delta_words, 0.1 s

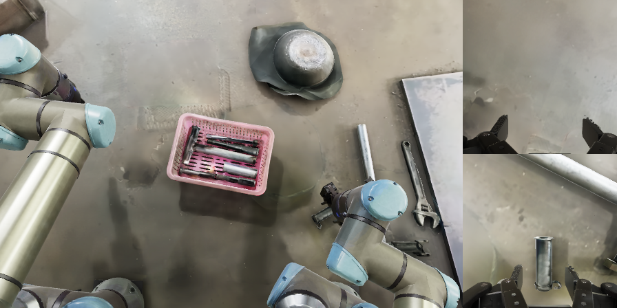R 278 901 64, 0 100 0, 49 0 -87, 54. L -383 823 304, 0 100 0, -40 0 92, 88. Camera 973, 0 97 24, 100 0 0

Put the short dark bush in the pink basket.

R right 0 close 1 L left 7 up 1 near 1 ccw 1
